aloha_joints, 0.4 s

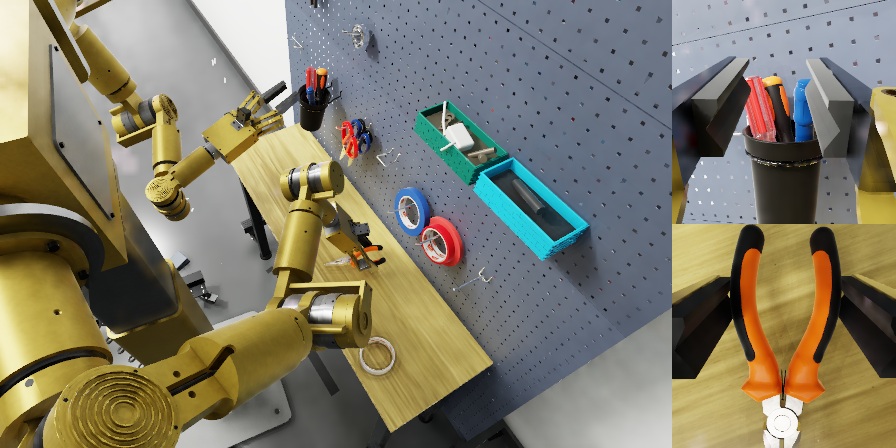R joints -47 99 43 -57 -2 84 72, 492 -70 42, 46 -7 -89, -21 -98 -3, 57. L joints 70 93 0 -75 73 124 -86, 411 272 332, 92 37 16, 39 -90 -17, 32. Camera 198 -560 984, 22 54 -82, 93 -38 0
[1.221, 1.618, 0.003, -1.304, 1.282, 2.162, -1.509, 0.36, -0.828, 1.732, 0.757, -0.995, -0.033, 1.471, 1.249, 0.63]

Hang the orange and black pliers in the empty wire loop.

[1.221, 1.618, 0.003, -1.304, 1.282, 2.162, -1.509, 0.37, -0.905, 1.689, 0.588, -1.223, -0.164, 1.529, 1.366, 0.17]
